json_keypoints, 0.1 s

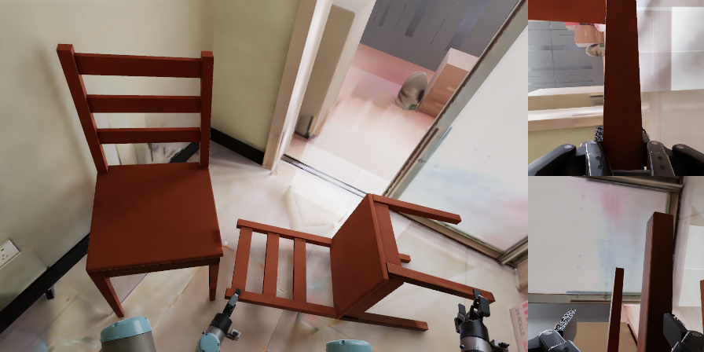R 360 -879 488, 88 -45 -16, -17 2 -99, 87. L 512 -122 95, 89 -46 -8, -4 9 -99, 37. Camera -10 8 1447, 66 -15 -74, -5 -99 16
{"right": {"points": [254.2, -824.7, 507.3, 368.4, -880.3, 541.2, 350.7, -877.8, 435.5]}, "left": {"points": [405.5, -67.5, 104.6, 510.7, -119.8, 67.1, 512.9, -125.1, 123.6]}}

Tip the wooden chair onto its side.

{"right": {"points": [254.3, -824.7, 507.4, 368.5, -880.4, 541.4, 350.7, -877.8, 435.3]}, "left": {"points": [405.6, -68.4, 104.8, 511.5, -122.7, 86.4, 512.2, -124.3, 106.4]}}
